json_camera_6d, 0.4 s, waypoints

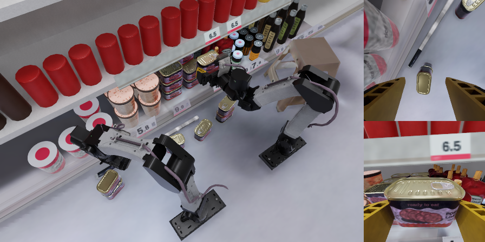R 113 -233 1013, -54 -71 44, 84 -44 32, 92. L -253 139 917, -3 32 95, 92 38 -10, 73. Camera 1060, 0 -52 -86
{"right": {"position": [0.113, -0.233, 1.013], "rotation": [0.030, -0.542, -0.840, 0.839, -0.443, 0.316], "gripper": 0.092}, "left": {"position": [-0.253, 0.139, 0.917], "rotation": [0.390, -0.870, 0.300, 0.920, 0.378, -0.099], "gripper": 0.073}}

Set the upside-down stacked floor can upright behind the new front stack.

{"right": {"position": [0.082, -0.240, 1.040], "rotation": [-0.004, -0.492, -0.870, 0.827, -0.491, 0.274], "gripper": 0.069}, "left": {"position": [-0.301, 0.200, 0.915], "rotation": [0.533, -0.723, 0.439, 0.846, 0.464, -0.262], "gripper": 0.073}}
